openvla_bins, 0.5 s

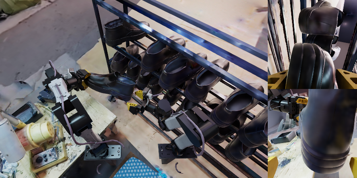R -6 54 856, -89 -41 21, 42 -56 71, 94. L -263 -63 888, 65 -32 69, 26 -76 -59, 52. Camera 934, -1 -53 -85

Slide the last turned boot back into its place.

135 123 127 129 125 131 255 131 131 143 127 132 137 30
